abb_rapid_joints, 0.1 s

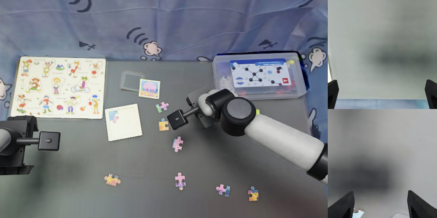R joints -48 49 -67 -110 -27 26 -71, 417 -125 66, 1 0 -100, 89 45 1, 53. L joints -62 91 -80 -124 -2 25 -55, 302 331 138, 0 0 -100, -100 -4 0, 89. Camera 230 -6 743, 29 -1 -96, 1 -100 1
T_ROB_R: MoveAbsJ [-47.6,48.8,-67.2,-110.1,-26.8,26.0,-70.6], vmax, fine, tool0;
T_ROB_R: g_MoveTo 52.8;
T_ROB_L: MoveAbsJ [-62.0,90.7,-79.7,-124.4,-1.5,24.6,-54.8], vmax, fine, tool0;
T_ROB_L: g_MoveTo 89.3;

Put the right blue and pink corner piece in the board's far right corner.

T_ROB_R: MoveAbsJ [-47.2,50.6,-67.0,-111.2,-25.6,28.1,-69.8], vmax, fine, tool0;
T_ROB_R: g_MoveTo 53.3;
